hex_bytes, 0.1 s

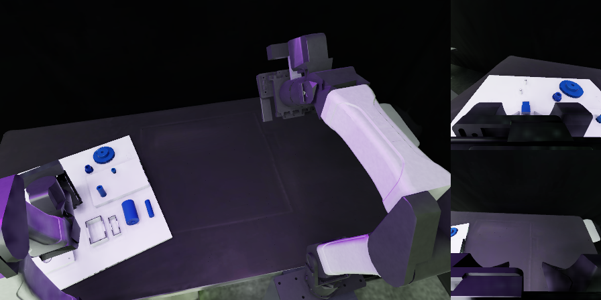R 130 497 517, -19 67 71, 97 1 25, 73. L -438 701 415, -50 36 79, 85 2 53, 32. Camera 719, 0 78 63, 100 0 0

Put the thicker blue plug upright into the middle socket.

80080080080080080002D7FB8008188008008008FF
